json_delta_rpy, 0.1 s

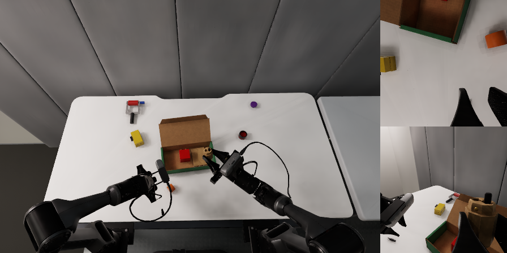R 262 -68 268, 64 76 -7, 76 -65 -6, 32. L 205 157 117, 32 -2 -95, -86 -42 -28, 28. Camera -46 5 1025, 49 -1 -87, 0 -100 1

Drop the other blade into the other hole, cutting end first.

{"right": {"grip": 0.19}, "left": {"position": {"x": -2.6, "y": 8.7, "z": -9.6}, "rotation": {"roll": 4.4, "pitch": 4.3, "yaw": 1.1}}}
